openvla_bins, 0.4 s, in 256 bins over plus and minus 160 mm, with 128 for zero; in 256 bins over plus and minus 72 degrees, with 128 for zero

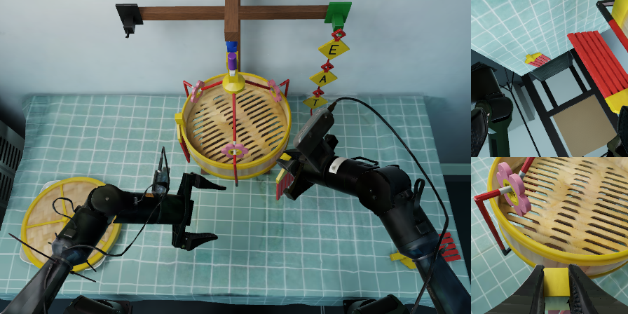R 101 5 705, -55 -18 82, 63 -73 26, 16. L -43 112 718, 85 14 51, 18 -98 -4, 94. Camera 949, -1 -41 -91

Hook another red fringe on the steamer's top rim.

132 121 133 125 129 131 0 128 128 128 128 128 128 241
